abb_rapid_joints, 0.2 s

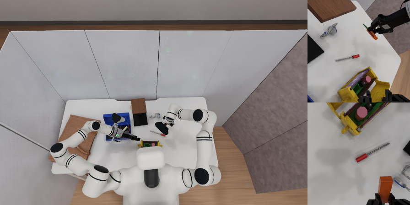R joints 98 78 -9 76 -74 40 -67, 416 -127 153, 26 -1 -97, 69 71 17, 19. L joints -34 -66 -50 -91 61 -52 19, 290 93 196, 0 -69 -72, -58 -59 57, 35. Camera -106 12 1395, 49 -3 -87, -3 -100 2
T_ROB_R: MoveAbsJ [98.4,77.9,-8.5,76.3,-74.5,39.9,-66.5], vmax, fine, tool0;
T_ROB_R: g_MoveTo 19.2;
T_ROB_L: MoveAbsJ [-34.5,-65.9,-49.9,-91.1,61.5,-52.5,18.8], vmax, fine, tool0;
T_ROB_L: g_MoveTo 35.1;

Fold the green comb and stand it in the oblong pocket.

T_ROB_R: MoveAbsJ [99.6,76.8,-6.8,77.0,-71.1,42.2,-63.9], vmax, fine, tool0;
T_ROB_R: g_MoveTo 0.0;
T_ROB_L: MoveAbsJ [-35.9,-63.6,-49.5,-93.2,60.5,-52.0,11.9], vmax, fine, tool0;
T_ROB_L: g_MoveTo 35.6;
